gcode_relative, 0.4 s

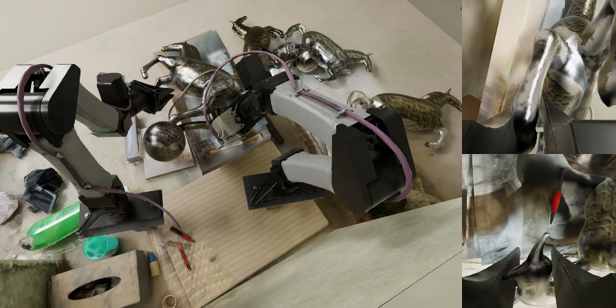R 226 -155 294, 29 29 -91, 77 49 40, 33. L 347 71 277, 71 -55 -45, 37 -26 89, 16. Camera -165 -44 946, 37 -6 -93, -16 -99 0

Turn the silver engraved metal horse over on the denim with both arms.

T1 G91 G1 X6.1 Y5.6 Z-0.9 A0.1 B0.6 C-0.3 S0.0
T2 G91 G1 X12.7 Y4.3 Z8.4 A0.0 B-0.7 C0.5 S0.0
